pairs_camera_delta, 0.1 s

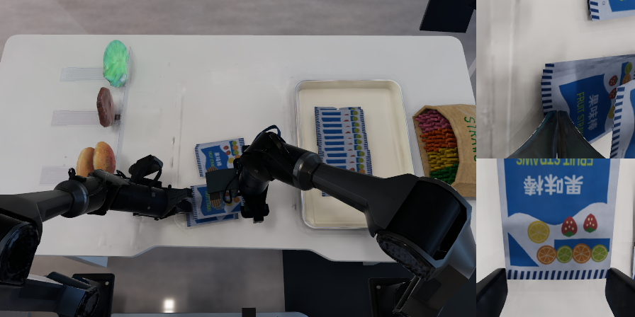R 18 74 840, -11 37 92, -14 -92 36, 72. L -114 104 861, 59 22 78, 80 -31 -51, 0. Camera 857, -1 -36 -93

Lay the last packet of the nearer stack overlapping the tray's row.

R: position x=+42 y=-9 z=-16 rotation rx=+0.5 ry=+2.0 rz=+0.8 grip=-6 | L: position x=-2 y=+4 z=+2 rotation rx=-0.7 ry=-0.9 rz=+0.9
